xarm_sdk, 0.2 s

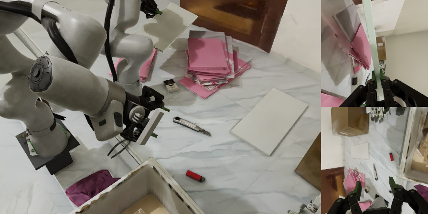R 515 -15 439, 18 68 -71, 17 -74 -66, 72. L -265 658 268, 95 25 -20, 19 7 98, 12. Camera 879 -331 970, -54 47 -70, 66 75 0
right.set_servo_cartesian([514.9, -15.0, 439.0, -137.4, -14.5, 0.0])
right.set_gripper_position(697)
left.set_servo_cartesian([-264.6, 658.5, 268.2, 101.6, 1.1, 104.9])
left.set_gripper_position(119)

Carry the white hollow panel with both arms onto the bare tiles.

right.set_servo_cartesian([530.5, 16.5, 439.3, -133.8, -13.4, 0.7])
right.set_gripper_position(678)
left.set_servo_cartesian([-238.9, 678.3, 273.3, 100.1, 1.3, 101.4])
left.set_gripper_position(0)
